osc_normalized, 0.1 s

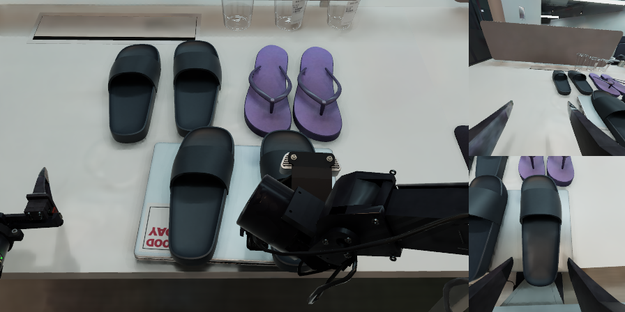R 214 -89 89, 59 -2 -80, -5 -100 -1, 88. L 246 310 157, 99 2 -10, 3 -100 6, 88. Camera -119 12 674, 62 -1 -79, 0 -100 1

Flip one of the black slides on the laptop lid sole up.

[0.001, 0.000, -0.002, 0.000, 0.000, 0.000, -1.00, 0.000, 0.000, 0.000, 0.000, 0.000, 0.000, -1.00]
